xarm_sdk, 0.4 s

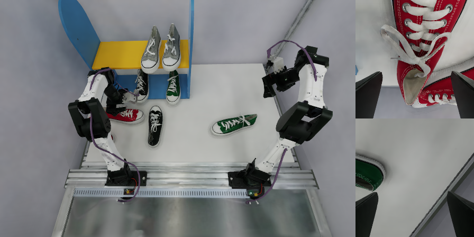R 398 -433 187, 39 23 -89, 50 -86 -1, 85. L 366 391 93, -2 -10 -99, -100 -5 3, 86. Camera -110 24 859, 47 3 -88, 0 -100 -3
right.set_servo_cartesian([397.7, -432.6, 187.0, -179.6, -27.0, 30.1])
right.set_gripper_position(840)
left.set_servo_cartesian([366.1, 390.6, 92.7, 178.4, -5.8, -86.7])
left.set_gripper_position(844)

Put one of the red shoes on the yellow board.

right.set_servo_cartesian([397.7, -432.6, 187.2, -179.5, -27.0, 30.2])
right.set_gripper_position(849)
left.set_servo_cartesian([383.8, 388.5, 124.1, 180.6, -21.5, -35.7])
left.set_gripper_position(850)
